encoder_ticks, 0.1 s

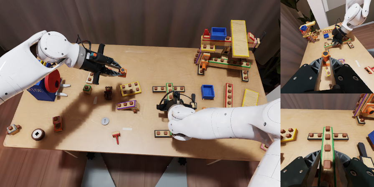R joints 2 -55 -52 -100 123 -21 -38, 502 -161 34, 70 6 -72, 8 -100 -1, 31. L joints 13 -41 -5 -80 -40 3 -53, 515 60 229, 15 -77 -62, -95 5 -30, 14. Camera 105 -46 829, 47 3 -88, 7 -100 0
2068,1419,1452,910,3453,1815,1621,31,2198,1576,1986,1137,1598,2078,1442,14

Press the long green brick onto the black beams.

2068,1419,1452,910,3453,1815,1621,0,2253,1588,1965,1124,1604,2070,1447,0
